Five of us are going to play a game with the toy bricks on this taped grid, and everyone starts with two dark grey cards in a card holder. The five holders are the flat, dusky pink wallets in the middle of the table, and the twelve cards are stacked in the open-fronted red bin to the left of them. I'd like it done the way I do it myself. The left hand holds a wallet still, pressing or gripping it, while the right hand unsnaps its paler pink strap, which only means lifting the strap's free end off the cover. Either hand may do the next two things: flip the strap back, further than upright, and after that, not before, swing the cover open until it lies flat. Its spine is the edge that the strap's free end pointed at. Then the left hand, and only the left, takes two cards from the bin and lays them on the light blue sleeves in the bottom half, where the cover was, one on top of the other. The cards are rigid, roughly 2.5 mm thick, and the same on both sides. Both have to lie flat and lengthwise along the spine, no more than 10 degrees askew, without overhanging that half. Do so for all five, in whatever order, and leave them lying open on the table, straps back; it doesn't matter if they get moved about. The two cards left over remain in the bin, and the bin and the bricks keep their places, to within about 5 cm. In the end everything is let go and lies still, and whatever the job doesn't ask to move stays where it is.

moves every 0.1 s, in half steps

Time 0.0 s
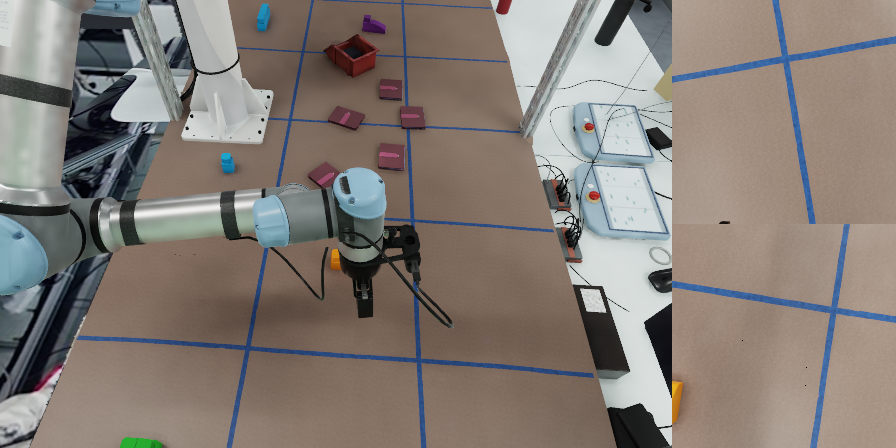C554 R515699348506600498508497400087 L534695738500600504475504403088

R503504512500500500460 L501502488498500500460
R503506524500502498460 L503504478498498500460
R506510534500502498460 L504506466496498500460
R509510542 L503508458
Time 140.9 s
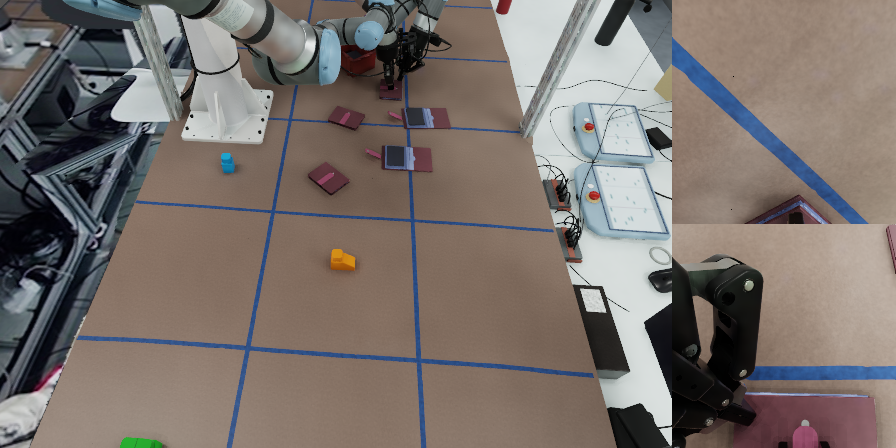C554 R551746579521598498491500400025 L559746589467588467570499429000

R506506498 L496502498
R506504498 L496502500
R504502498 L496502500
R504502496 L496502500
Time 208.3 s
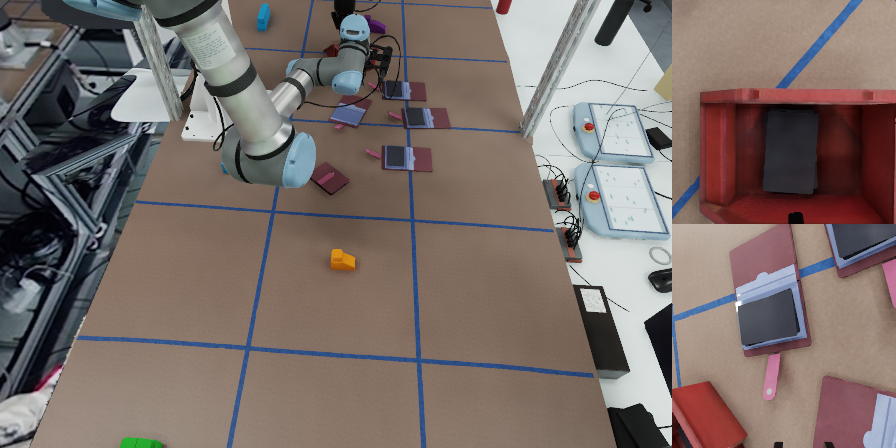C554 R523726561512586550479551417031 L508726616500600500559500419000

R504486502500494500500
R504488502500494500500
R502488502
R502488502500494500500
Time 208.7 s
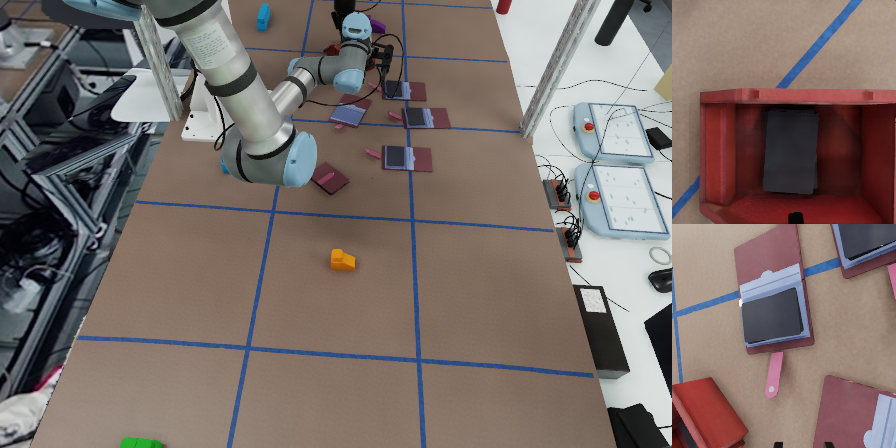C554 R523725561511586550481551416031 L508726616500600500559500419000

R502486502500494500500
R504486502502494500500
R504486502502494500500
R504488502502494500500
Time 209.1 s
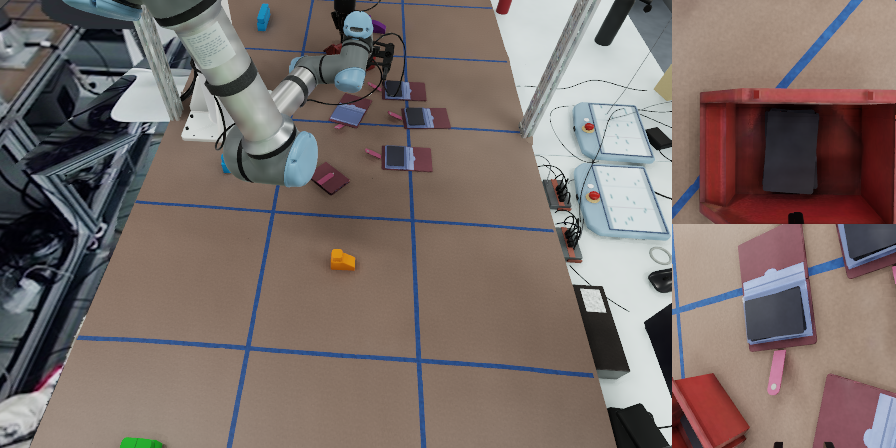C554 R523724561510586550483551416031 L508726616500600500559500419000

R504490502
R504492502
R504494500
R504496500
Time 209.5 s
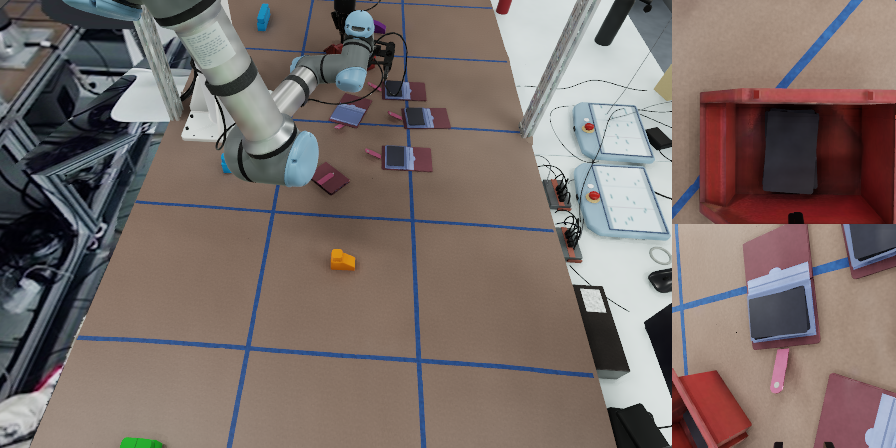C554 R523723561509586551484551416031 L508726616500600500559500419000

R502496500
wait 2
R500502492498498498500
R494516468496494494500
R484534429489484489500
R471558382483474481500
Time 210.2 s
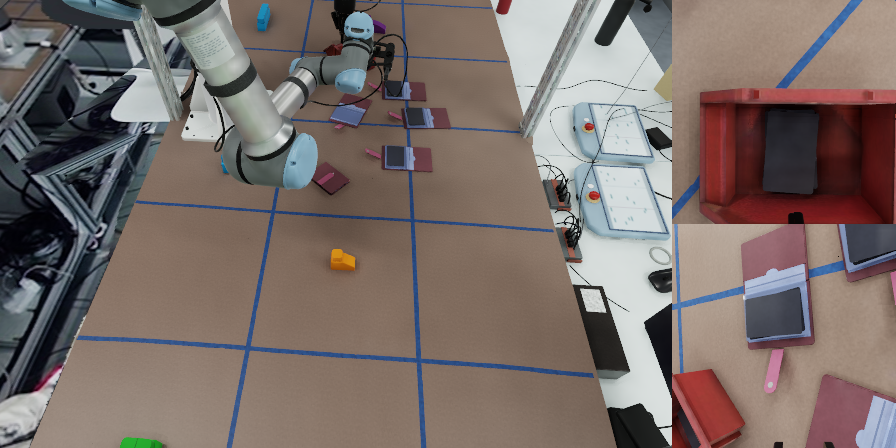C554 R523725558509586549488550414031 L508726616500600500559500419000

R454574336476464475500
R438584295472454472500
R426584262466444468500
R438564307472454476500
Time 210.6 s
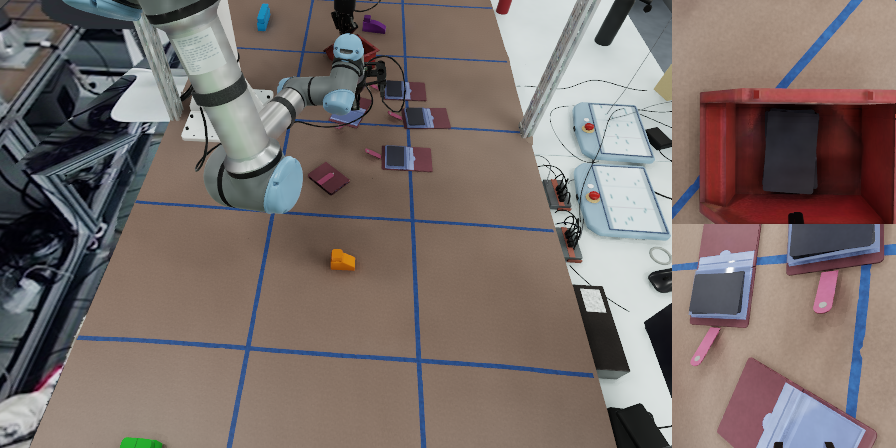C554 R517734535511590542509541409031 L508726616500600500559500419000

R431556292470450476500
R425546278466444476500
R413538253462438474500
R430526302469450480500
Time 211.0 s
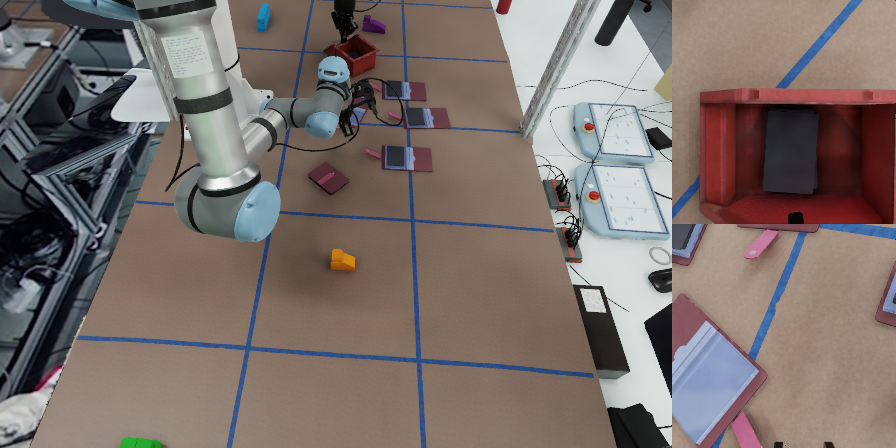C554 R508740509513594532533526409031 L508726616500600500559500419000

R426514298469446480500
R426502302469446482500
R424492302467444484500
R427484312467446486500
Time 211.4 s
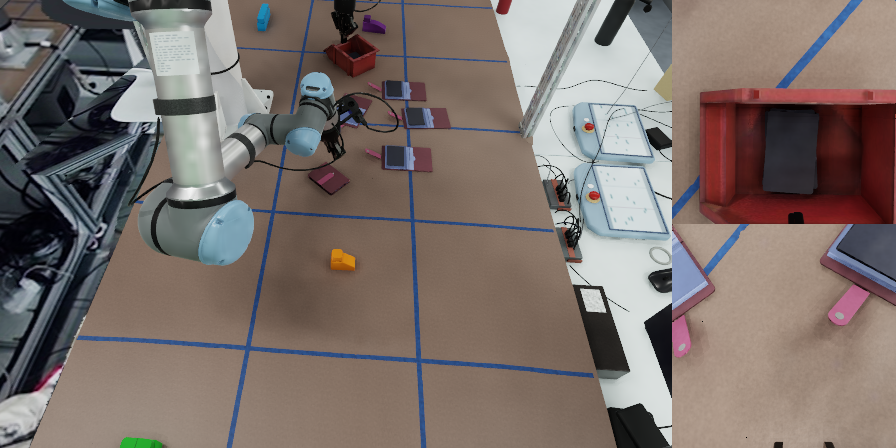C554 R499741485514596523555511417031 L508726616500600500559500419000

R436480340471452490500
R451482381477464491500
R467488422486476495500
R479494455492486496500
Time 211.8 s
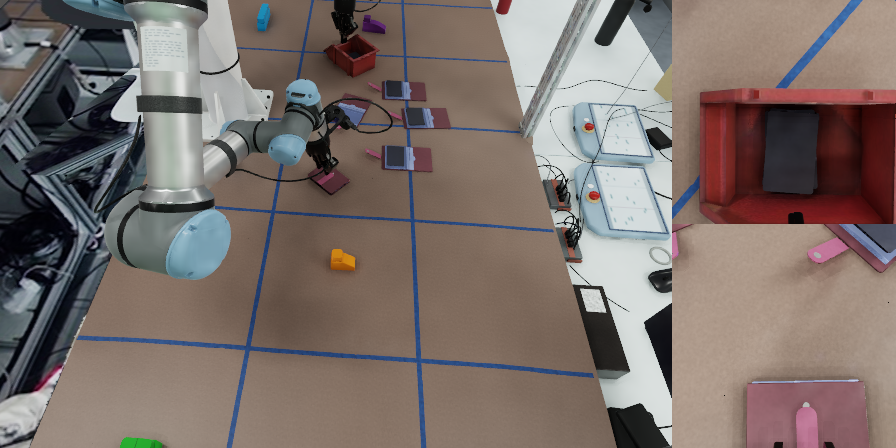C554 R494739470515598516567502426031 L508726616500600500559500419000

R489498477496492498500
R493500488
R496500494
hold
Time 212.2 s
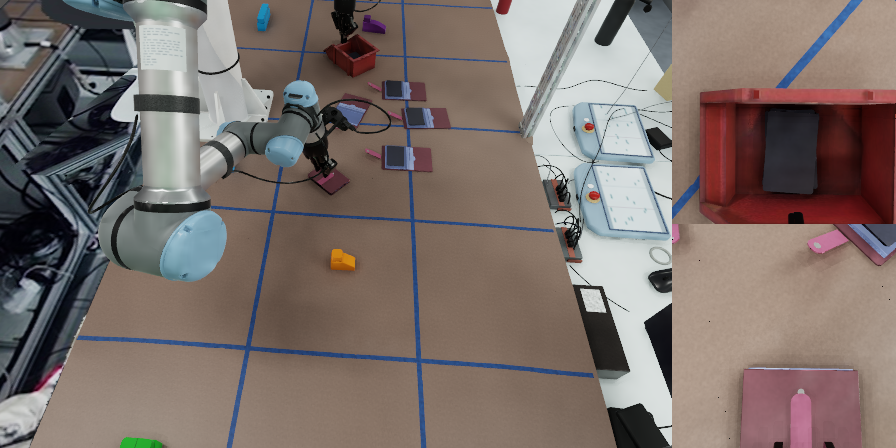C554 R492738467515598514570500428031 L508726616500600500559500419000

hold
hold
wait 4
L508504508500500500540
L519508515500500500540
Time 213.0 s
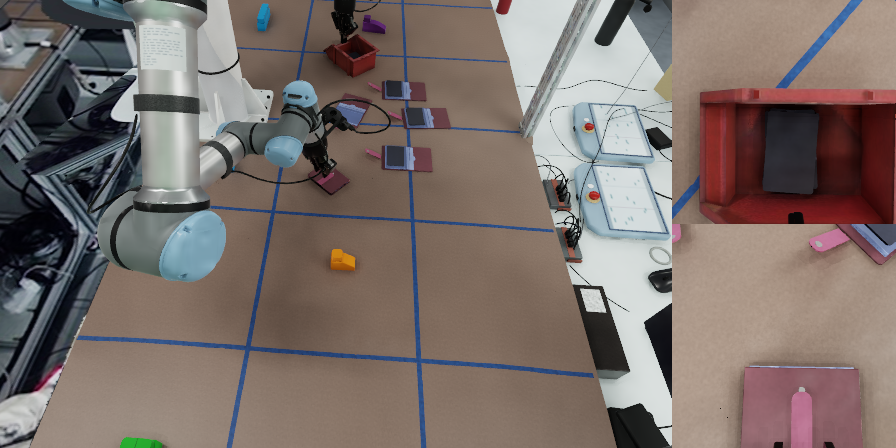C554 R492738467515598514570500428031 L508726616500600500559500419000

L521508517500500500540
L527514520502500500540
L529518522502500500540
L525518521500500500540
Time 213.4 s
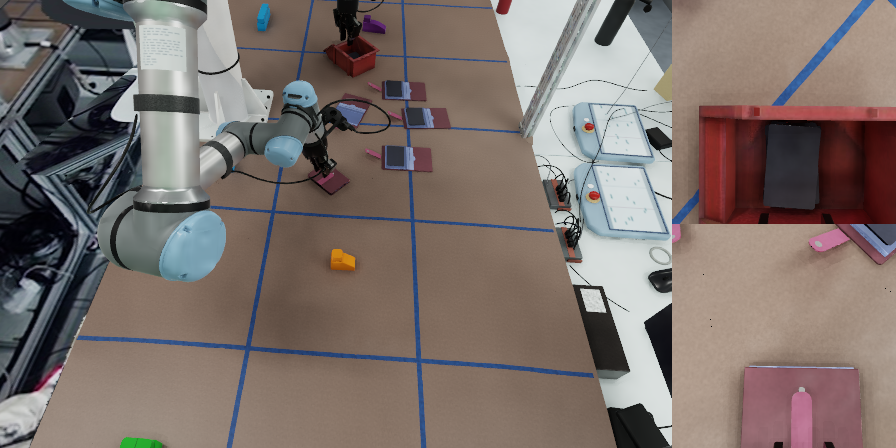C554 R492738467515598514570500428031 L511728619500600500559500419040

L525522519500502500526
L523528517500502500525
L519528515500502500520
L515534511500500500508
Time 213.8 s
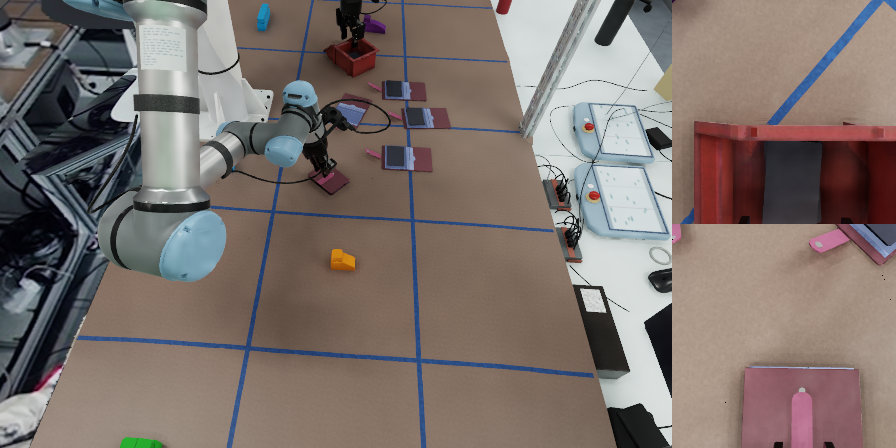C554 R492738467515598514570500428031 L514730620500600500559500419065

L512536507
L510534505
L506536504
L504536502
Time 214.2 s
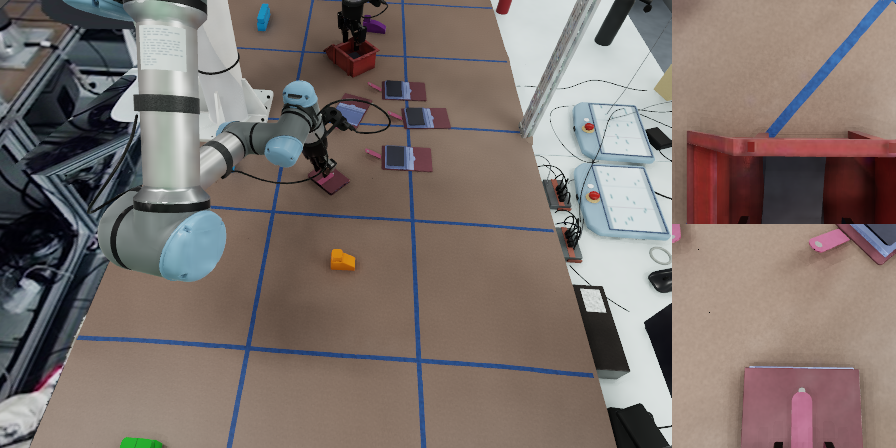C554 R492738467515598514570500428031 L515735622500600500559500419065

L502536500
L502530500
L502528500
L502526498
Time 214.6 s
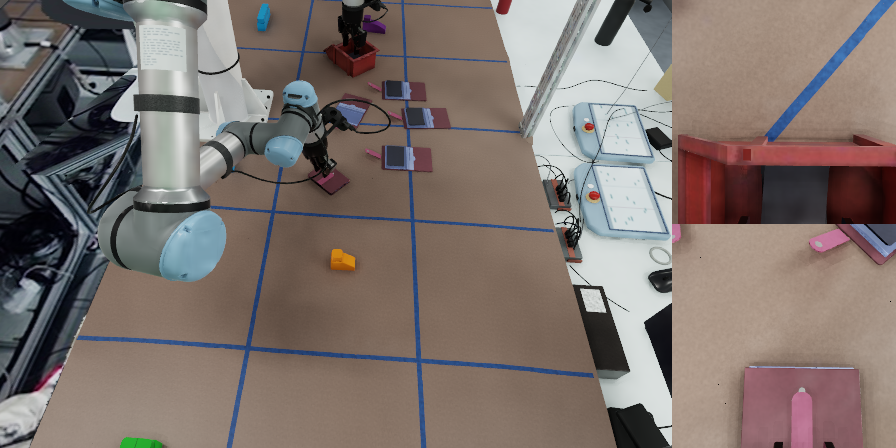C554 R492738467515598514570500428031 L515739622500600500559500419065

L502524498
L500524498
L500522498
L500518498
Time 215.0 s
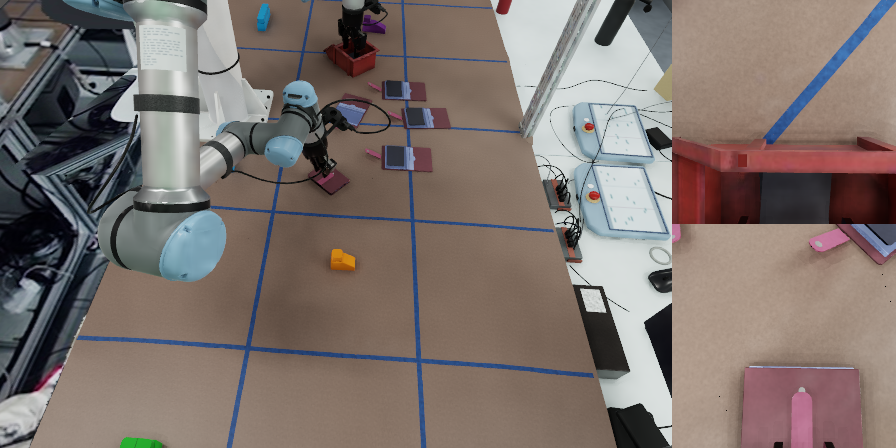C554 R492738467515598514570500428031 L516741622500600500559500419065

L500516498
L500516498
L500514498
L500514498
